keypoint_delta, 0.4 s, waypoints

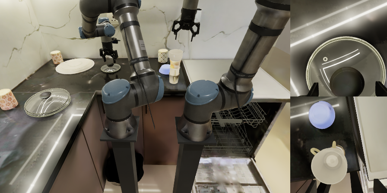R 217 294 990, -7 100 4, 97 8 -23, 87. L -291 526 1239, 0 100 -1, 92 0 -40, 87. Camera 579, -1 57 82, 100 3 0

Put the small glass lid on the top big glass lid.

R500500500 L500520499504499498496500501
